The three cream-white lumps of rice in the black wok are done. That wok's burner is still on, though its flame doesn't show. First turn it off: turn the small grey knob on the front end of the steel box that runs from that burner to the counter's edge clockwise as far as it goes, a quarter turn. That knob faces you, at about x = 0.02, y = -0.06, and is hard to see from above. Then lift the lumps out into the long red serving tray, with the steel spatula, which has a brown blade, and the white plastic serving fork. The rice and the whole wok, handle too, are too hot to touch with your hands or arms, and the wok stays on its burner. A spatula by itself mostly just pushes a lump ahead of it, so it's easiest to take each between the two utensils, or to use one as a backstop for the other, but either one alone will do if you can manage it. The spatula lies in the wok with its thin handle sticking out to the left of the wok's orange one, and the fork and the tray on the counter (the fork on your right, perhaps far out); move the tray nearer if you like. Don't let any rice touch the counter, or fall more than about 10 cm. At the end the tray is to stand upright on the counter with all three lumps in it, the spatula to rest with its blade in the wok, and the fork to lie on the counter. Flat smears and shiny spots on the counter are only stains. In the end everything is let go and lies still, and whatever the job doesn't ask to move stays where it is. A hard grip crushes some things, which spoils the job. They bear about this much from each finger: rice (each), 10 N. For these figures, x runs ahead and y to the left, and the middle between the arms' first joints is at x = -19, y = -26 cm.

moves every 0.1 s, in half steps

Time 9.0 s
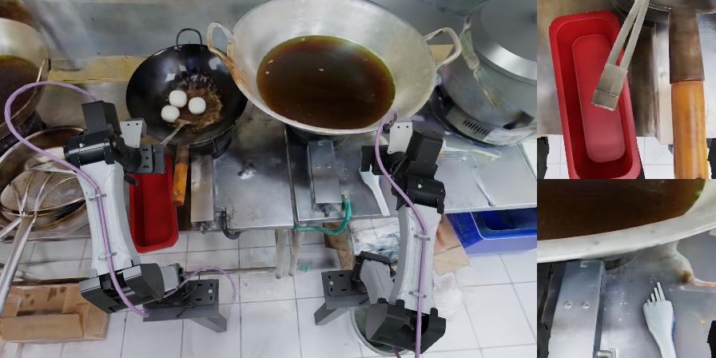C561 R572672371494557582600500507090 L421671359499589545600499505090

R466516482489476491460
R434532464476452481460
R405546449465432472461
R392550438459420469482
R393548432459418467490
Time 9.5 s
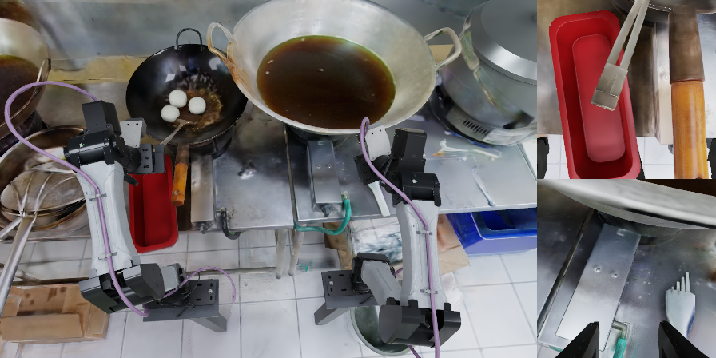C561 R558678366478570568592491539033 L421671359499589545600499505090

R396552426457418467500
R402554425458420465500
R408552423458422463500
R416552428462424462500
R419550431466426460500
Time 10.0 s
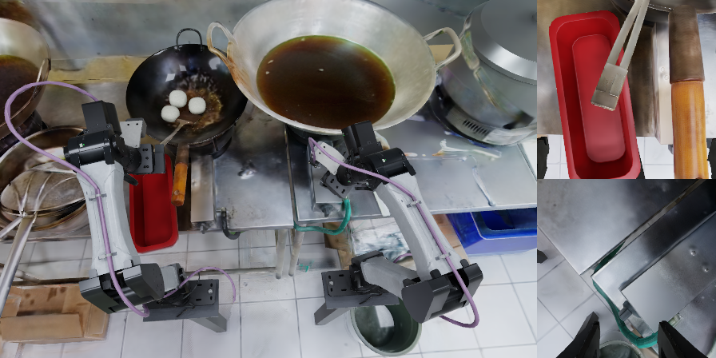C561 R535689354467589531554491583032 L421671359499589545600499505090

R423548437474426459500
R422544443481426458500
R423542451489424458500
R424540459495424457500
R427540466505422458500
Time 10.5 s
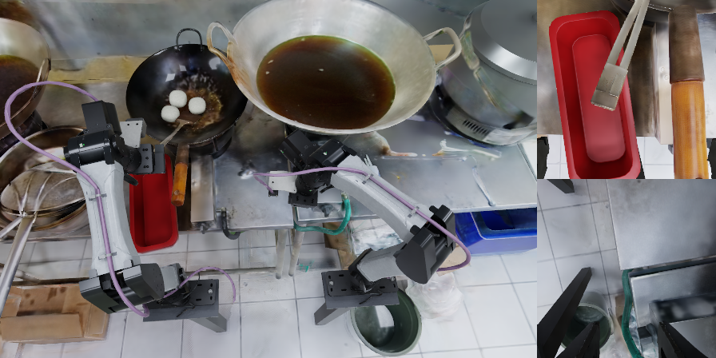C561 R514699345480598508503492600032 L421671359499589545600499505090

R427540472511420459500
R426540478515420459500
R421538485519418460500
R419538489521416460500
R421538489521416460500
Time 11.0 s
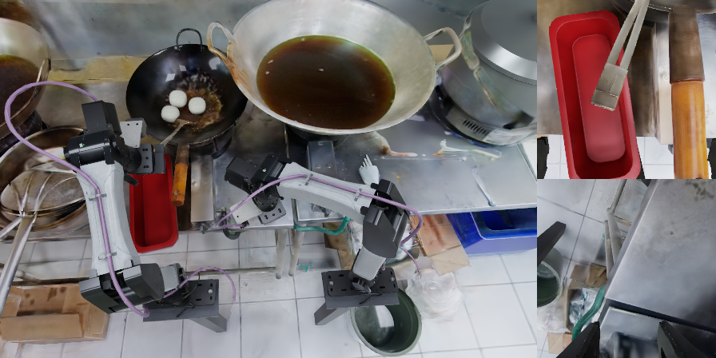C561 R494709340498599512449489586032 L421671359499589545600499505090

R423538489521414460500
R423540489521414458500
R425540490523416458500
R425540490523418458500
R428540492522428462500
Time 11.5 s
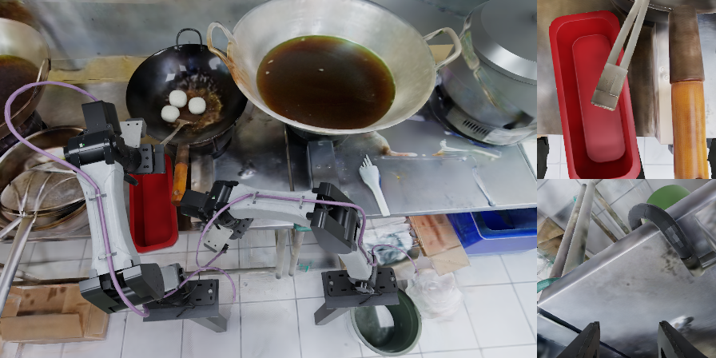C561 R476717337506596526414492551032 L421671359499589545600499505090

R428540496524436466500
R430542498523446472500
R430544500523452476500
R458530501516466482500
R488516503512480483500
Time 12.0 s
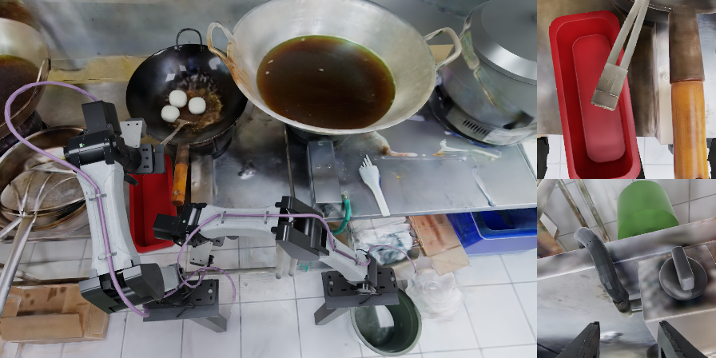C561 R458726335504592540402496520032 L421671359499589545600499505090

R511502505508490485500
R516498504506494487500
R516500502504494486500
R516502500501496488500
R516502498501496488500
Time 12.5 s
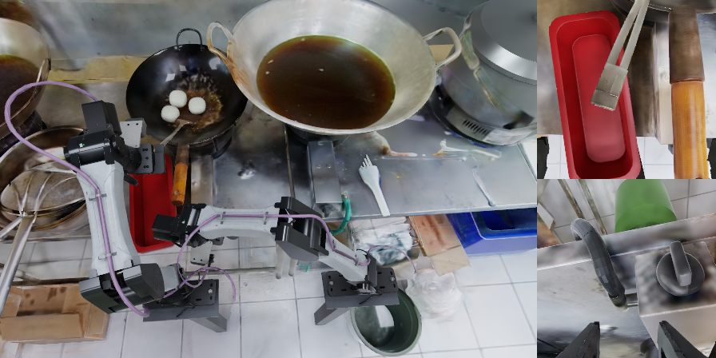C561 R457726336504590543401497516032 L421671359499589545600499505090

R514506498499498490500
R512506497499498492500
R506506497
R504502498
hold
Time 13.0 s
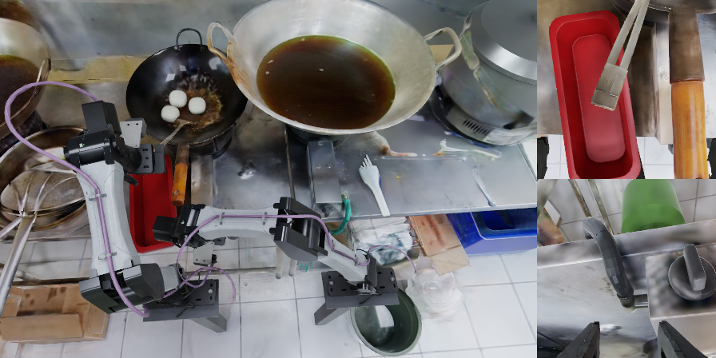C561 R459726336508590543401501515032 L421671359499589545600499505090

hold
hold
R482512498500490500500
R464522498500480500500
R446532498500472502500
R436534501500466504500
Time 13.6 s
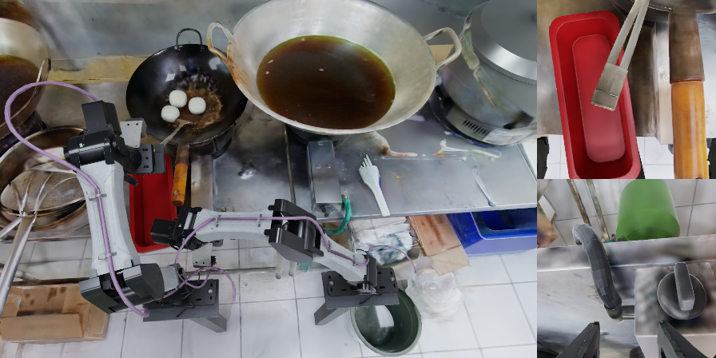C561 R456730335506590543400504506032 L421671359499589545600499505090

R437530503501468506500
R439528505501470506500
R452526511499480508500
R464528516499488508500
R476530519499494508500
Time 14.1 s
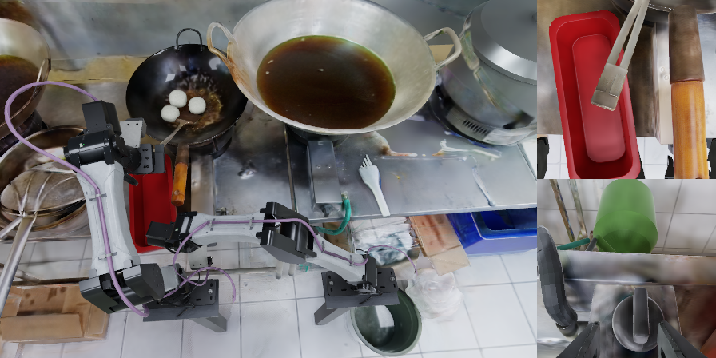C561 R448736336499590544400504491032 L421671359499589545600499505090

R481538522497496506500
R490530519
R496522516
R501516510
R501514506
